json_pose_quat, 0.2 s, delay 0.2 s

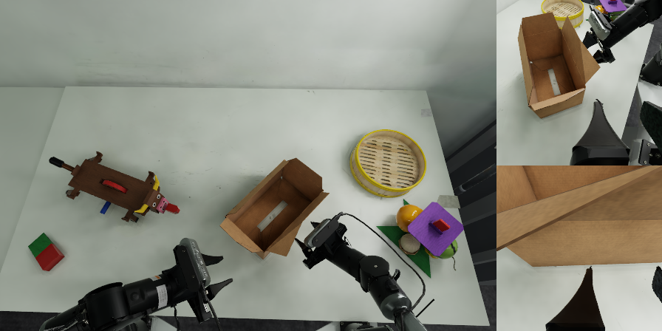R 254 -166 94, 53 51 -67, 70 -71 1, 60. L 132 45 284, 33 -71 -62, -89 -45 4, 42. Camera 62 -21 943, 42 2 -91, 2 -100 -2
{"right": {"position": [0.254, -0.166, 0.094], "rotation": [0.148, -0.845, -0.348, -0.377], "gripper": 0.060}, "left": {"position": [0.132, 0.045, 0.284], "rotation": [0.243, 0.769, -0.466, 0.363], "gripper": 0.042}}

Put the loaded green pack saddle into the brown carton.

{"right": {"position": [0.220, -0.191, 0.110], "rotation": [0.156, -0.843, -0.339, -0.387]}, "left": {"position": [0.133, 0.044, 0.296], "rotation": [0.252, 0.761, -0.462, 0.380], "gripper": 0.040}}
